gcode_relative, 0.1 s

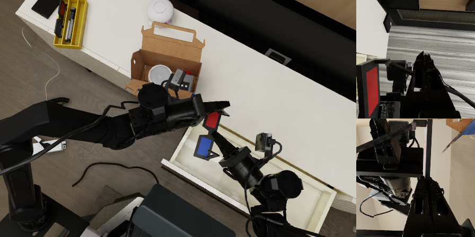R 384 5 241, 34 94 5, -10 8 -99, 5. L 450 18 289, 70 -70 -13, 11 -7 99, 0. Camera 277 43 869, 15 9 -98, 51 -86 0

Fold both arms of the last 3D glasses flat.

T1 G91 G1 X0.0 Y0.0 Z0.0 A0.0 B0.0 C0.0 S0.0
T2 G91 G1 X-9.3 Y-1.1 Z-4.4 A-0.1 B-0.2 C0.3 S0.0
